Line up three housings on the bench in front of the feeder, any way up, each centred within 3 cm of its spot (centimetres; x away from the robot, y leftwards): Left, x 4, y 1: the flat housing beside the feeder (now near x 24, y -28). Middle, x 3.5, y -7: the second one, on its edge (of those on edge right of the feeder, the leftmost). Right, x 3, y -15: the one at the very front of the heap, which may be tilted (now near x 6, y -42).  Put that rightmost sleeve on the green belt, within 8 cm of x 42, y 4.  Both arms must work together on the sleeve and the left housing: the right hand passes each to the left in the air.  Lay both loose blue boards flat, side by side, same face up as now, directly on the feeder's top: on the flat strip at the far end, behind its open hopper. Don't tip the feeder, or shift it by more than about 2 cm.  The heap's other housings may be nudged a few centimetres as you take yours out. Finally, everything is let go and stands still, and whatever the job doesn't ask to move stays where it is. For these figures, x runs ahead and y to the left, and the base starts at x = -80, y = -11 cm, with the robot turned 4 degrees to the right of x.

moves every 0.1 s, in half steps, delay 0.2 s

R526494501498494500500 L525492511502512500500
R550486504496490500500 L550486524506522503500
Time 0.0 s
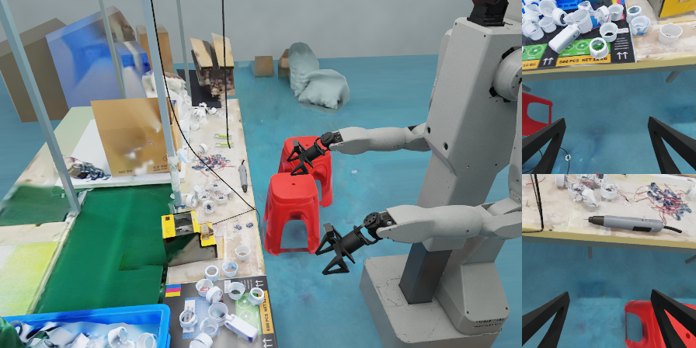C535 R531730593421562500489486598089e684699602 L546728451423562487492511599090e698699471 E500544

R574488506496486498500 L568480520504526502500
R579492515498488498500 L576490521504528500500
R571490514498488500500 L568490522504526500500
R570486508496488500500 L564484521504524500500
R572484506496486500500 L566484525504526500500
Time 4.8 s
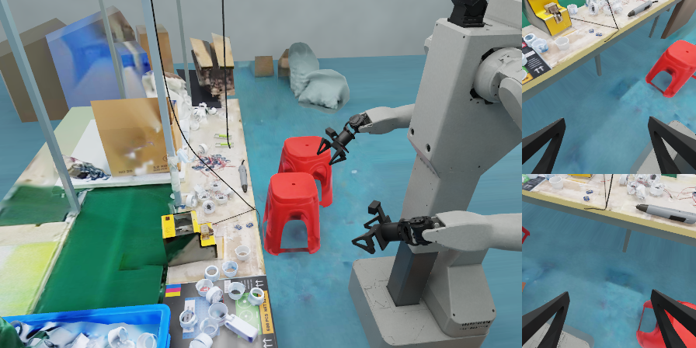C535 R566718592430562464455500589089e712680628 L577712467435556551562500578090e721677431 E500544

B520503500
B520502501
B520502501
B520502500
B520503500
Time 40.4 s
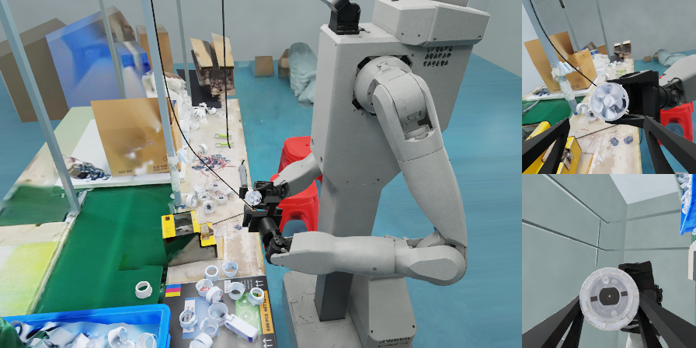C535 R492697496460453421497586450053e604692591 L494698487470500595593523529080e617685417 E500544

R496500503
R496500501
R496498501
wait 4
L496502514500500502494
L492504527500500500494
L489504541500500500495
Re487498523 L484502544
Re484498528 L483500540
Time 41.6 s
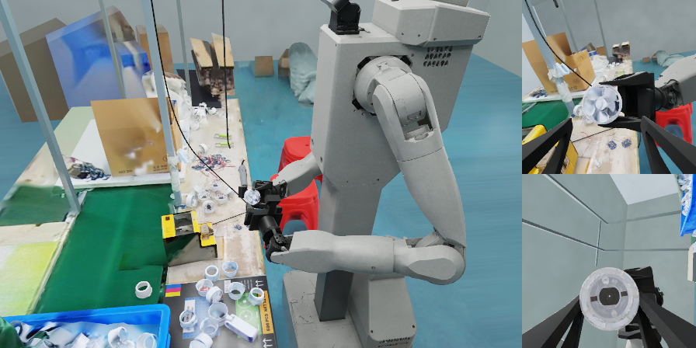C535 R491697497460453422496586450053e603692592 L495698492471499596593523528074e616686419 E500544

L486500534
L487500525
L488502517
R502500496 L493504507500500498494
R502500498e497498510 L496504501500498498494
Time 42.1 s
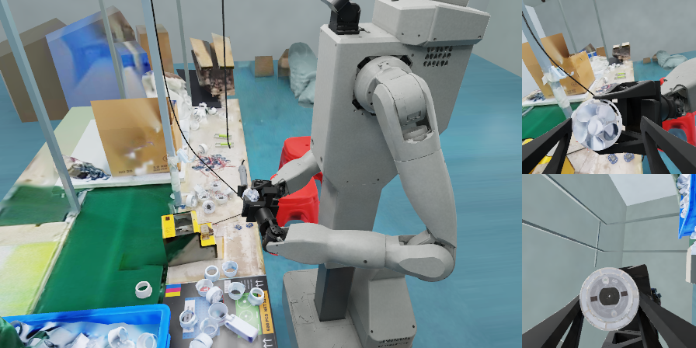C535 R490697498459453421495587451053e601692595 L492698500471498596593523528073e613689423 E500544

Re495498509 L496504498498498500488
L498504498498500500488
L498504498498500500488
L502506500498500498488
L504504502498502498488
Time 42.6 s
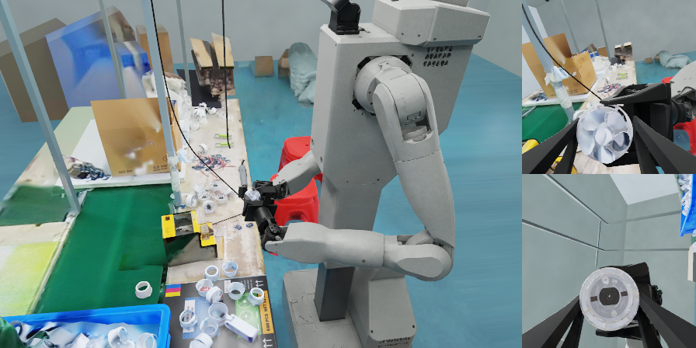C535 R491697497460453422496586450053e600692596 L491697500470498595593524530053e612689424 E500544

L502504502498502500494
L502506500498500498494
L504506502500500498494
L502506502498500498504
L502506500
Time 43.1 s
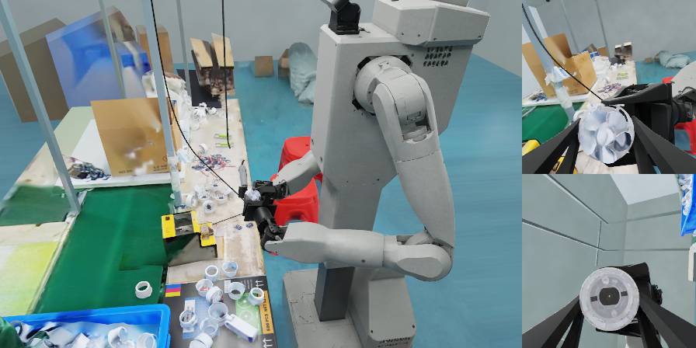C535 R491697497460453422496586450053e600692596 L490697500470498595593523530052e612689424 E500544

L502506500
R500500500502500500520 L502506500
R500500500502500500520 L502506500
R500502500500500500513 L502504500
L500504500
R504500497
R504500497
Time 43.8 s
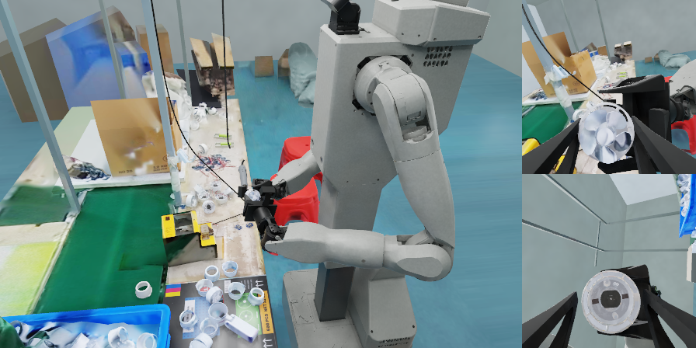C535 R490697497460453421496587451071e600691597 L491698500470499595593523529052e612689424 E500544

R504502497
R504502497
R504500497
R514510516
R522522535
R523528555505498505500 L506502481
R521534569511496509500 L511504461
R510522548509496507500 L508504469
R500514548513494512500 L504514468493492493500
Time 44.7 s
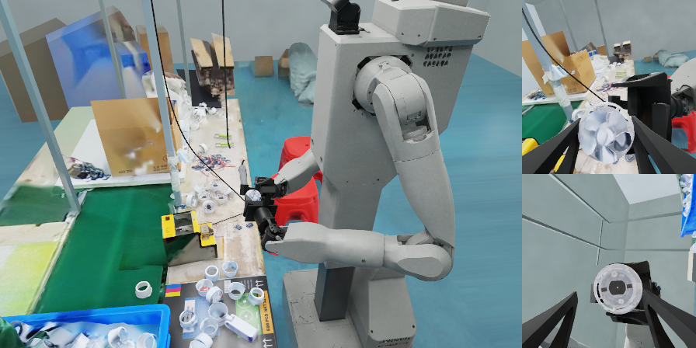C535 R494700506462452421492587451071e600690603 L492698498471499596593523529052e614689423 E500544

R495504558517492522500e460478574 L504522468488486486500
R497502542512492516500e466482560 L505514476491490491500
R489506551518492520500 L506524483489488489500
R486502561521490527500 L497534477484480482500
R483504566524488531500 L495536475480478479500
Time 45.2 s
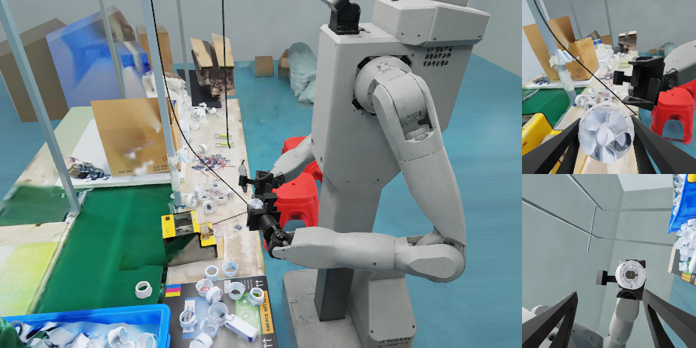C535 R493702519475458413481590462071e592684619 L492704491461512591592516537052e619686420 E500544

R479506572524488531500 L499540476479478477500
R473510569526490532500 L499542478479478477500
R476510561524488531500 L497538477480478479500
R477512557522488531500 L495538477480478479500
R473514557524488533500 L493540475481476477500
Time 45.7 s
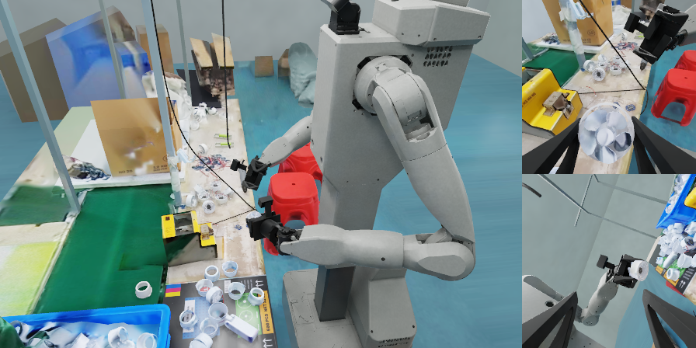C535 R489703533492470405460588475071e582678631 L491714486450535579586507551052e624684420 E500544

R471516553524488533500 L493538477481476477500
R470514549522488531500e456478527 L494538481481478477500
R468518544522490531500e457482519 L492538481483478478500
R469520540522490531500 L492538483483478478500
R469522536522488531500 L490538483481478477500
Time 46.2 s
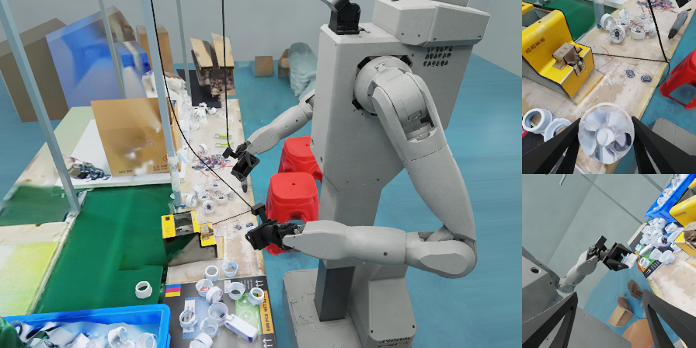C535 R482706546508489401437577487071e570672639 L491726479446560559574500567052e625685423 E500544

R463520536522488531500 L488536482481478477500
R460520531522488531500 L486536482483478478500
R460524527522488531500 L486538480483478478500
R459526521520488533500 L488542484482480480500
R457526519520488533500 L486542486482482480500
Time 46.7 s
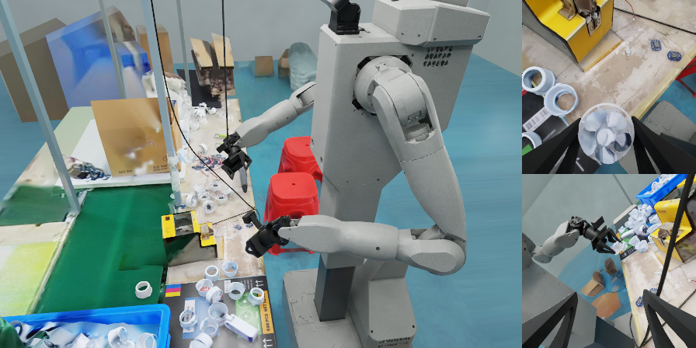C535 R474713553519513403419559492071e559668642 L489737474453580537560498580052e621689429 E500544

R456528515520486531500 L485548492488486484500
R454530512522486531500 L482550496493490491500e482522564
R453528506521488529500 L485552504499494496500
R456526500517490528500 L489550511
R458528497515490526500 L493536511
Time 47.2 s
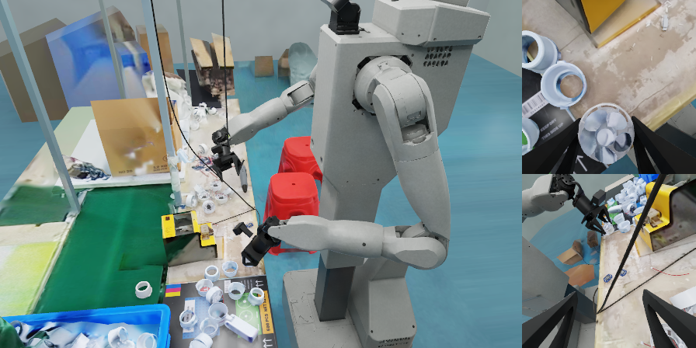C535 R464721557523537410407536490071e549667641 L486749471459588522550502587052e615693438 E500544

R462528495515492522500 L494524501
R465526488514492520500 L492508497e499504524
R468522486512492520500 L496506498e503504527
R467522488510492517500 L498504502500498500518
R469520488508494515500 L499502504500498500518
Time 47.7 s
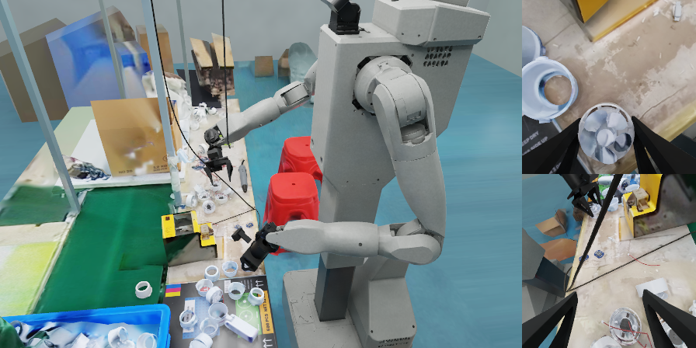C535 R455728557521555419402516486071e541667637 L484754471459588522550501587054e614694444 E500544

R473520487508494515500 L502502500500500500512
R475520487508494513500 L502500500
R479518487507494511500 L506478499e510500517
R479516487507496511500 L508456497e516498516
R481514488507496511500 L507442509501504504500
